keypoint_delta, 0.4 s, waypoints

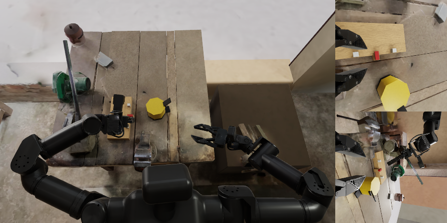R 133 1032 344, -92 24 32, 33 0 94, 45. L -226 1086 439, 6 89 44, 99 -1 -11, 46. Camera 1265, 0 91 41, 100 0 0

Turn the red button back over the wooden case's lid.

R500500500499500496501500504 L495477474511492510503492517
